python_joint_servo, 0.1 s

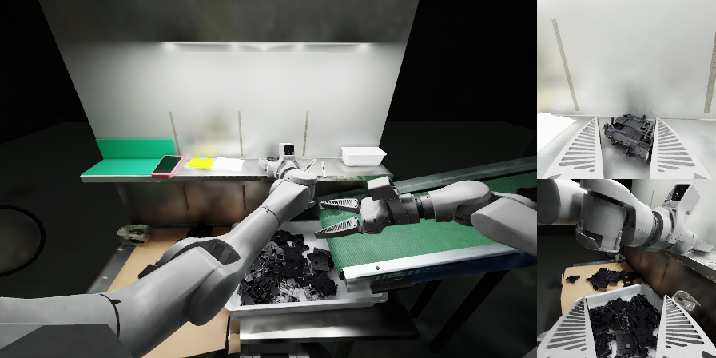R joints -83 -63 -9 -103 39 -10 56, 261 -139 334, 33 84 -42, 94 -33 8, 120. L joints 48 -14 34 -60 -16 20 51, 563 2 382, 95 22 -21, 20 -97 -9, 91. Base. Camera -233 23 759, 86 -1 -50, 0 -100 0
right.servo_j([-1.447, -1.108, -0.157, -1.799, 0.685, -0.176, 0.977])
right.gripper.move(0.120)
left.servo_j([0.837, -0.251, 0.598, -1.049, -0.274, 0.342, 0.887])
left.gripper.move(0.091)
base.move(0.000, 0.000, 0.000)

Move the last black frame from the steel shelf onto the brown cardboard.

left.servo_j([0.834, -0.256, 0.597, -1.040, -0.275, 0.335, 0.889])
left.gripper.move(0.081)
base.move(0.000, 0.000, -0.001)
